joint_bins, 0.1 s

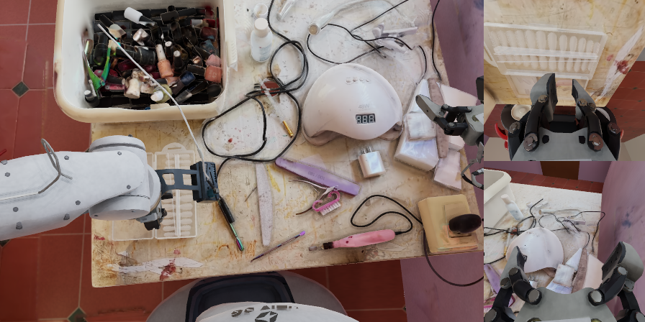R joints -107 -59 119 -126 -43 -15 48, 453 -350 190, 93 24 -29, 25 -97 -1, 126. L joints -13 -47 37 -119 11 -13 -55, 311 165 54, 0 -4 -100, -100 -6 0, 22. Camera 169 24 853, 26 -2 -96, -9 -100 0

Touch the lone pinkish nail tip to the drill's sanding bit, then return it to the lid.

128 128 128 128 128 128 128 255 128 131 130 130 131 124 130 34
